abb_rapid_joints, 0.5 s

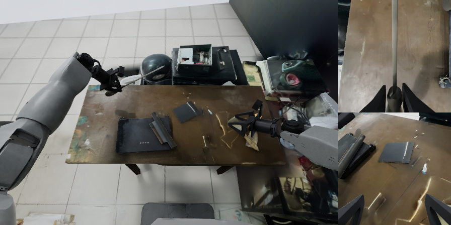R joints -25 -68 63 99 -71 -5 23, 501 -226 135, 44 77 -46, 69 -61 -38, 76. L joints 40 40 -42 -60 -6 7 76, 678 316 124, 4 -48 -88, -99 -11 1, 20. Torso joints -184. Base. Head 0 60. Camera 162 58 799, 49 1 -87, 1 -100 0
T_ROB_R: MoveAbsJ [-24.6,-68.2,63.0,99.3,-71.3,-4.8,23.4], vmax, fine, tool0;
T_ROB_R: g_MoveTo 75.5;
T_ROB_L: MoveAbsJ [40.1,40.2,-41.5,-60.0,-5.8,7.1,76.0], vmax, fine, tool0;
T_ROB_L: g_MoveTo 19.5;
Set_torso [-184.2];
Set_base [0.0,0.0,0.0];
Set_head [0.0,60.5];

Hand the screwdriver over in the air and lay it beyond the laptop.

T_ROB_R: MoveAbsJ [-24.5,-72.6,61.0,102.8,-66.4,-20.5,10.0], vmax, fine, tool0;
T_ROB_R: g_MoveTo 75.8;
T_ROB_L: MoveAbsJ [46.3,39.5,-49.5,-48.8,-21.7,1.2,66.1], vmax, fine, tool0;
T_ROB_L: g_MoveTo 0.0;
Set_head [0.0,60.6];
